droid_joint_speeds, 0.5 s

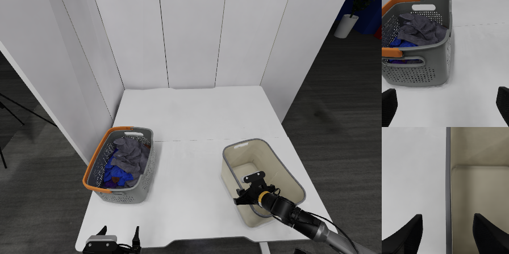R joints 45 61 -45 -31 45 44, 250 -166 240, 63 18 -76, 28 -96 1, 53. L joints 4 -1 -30 -6 63 6, 110 294 273, 89 -4 -46, -6 -100 -4, 100. Camera -73 72 968, 68 -3 -73, -5 -100 0

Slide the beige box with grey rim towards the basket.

[-0.14, 0.23, 0.16, -0.09, -0.36, 0.09, 0.74, 0.00, 0.00, 0.00, 0.00, 0.00, 0.00, 0.00]
